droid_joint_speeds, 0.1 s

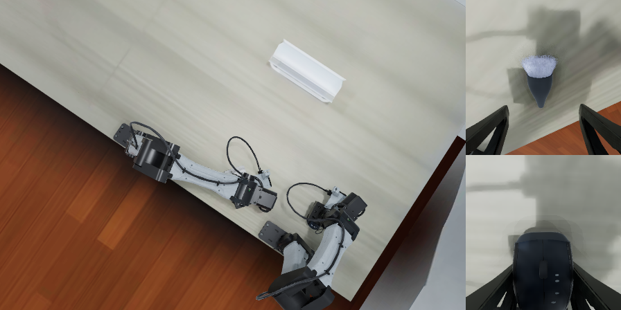R joints -14 70 30 -50 0 -19, 150 -348 27, -1 0 -100, 8 -100 0, 51. L joints -78 116 89 -64 0 -40, 77 -57 68, -1 3 -100, -62 -79 -1, 80. Camera 105 -10 1157, 4 3 -100, 56 -83 0

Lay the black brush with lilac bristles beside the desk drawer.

[-0.02, 0.03, -0.02, 0.05, 0.00, -0.03, 0.89, 0.02, 0.14, -0.21, 0.35, 0.01, 0.07, 0.19]
